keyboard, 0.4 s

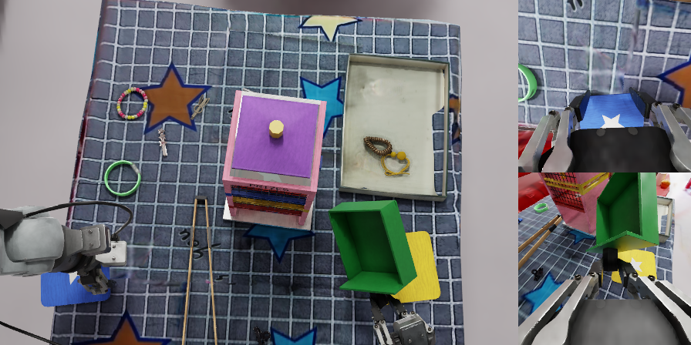R 206 1046 66, -26 63 73, 94 0 33, 27. L -280 1145 138, 14 99 1, 11 -1 -99, 69. Camera 1155, 0 96 27, 100 0 0

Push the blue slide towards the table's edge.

R> a24 f12 s43 k2 q2 j10 x27
